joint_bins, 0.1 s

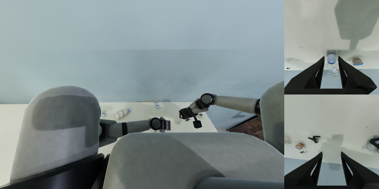R joints -36 72 -62 -111 -95 -44 -23, 381 -265 82, 17 5 -98, -25 97 1, 53. L joints -17 23 -77 -106 -102 -14 -74, 338 -90 21, 40 -4 -91, 10 99 0, 39. Torso joints 680. Base. Camera 63 58 655, 70 1 -71, 0 -100 -1

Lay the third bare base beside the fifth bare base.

128 128 128 128 128 128 128 152 128 128 128 129 127 128 128 96 128 128 128 128
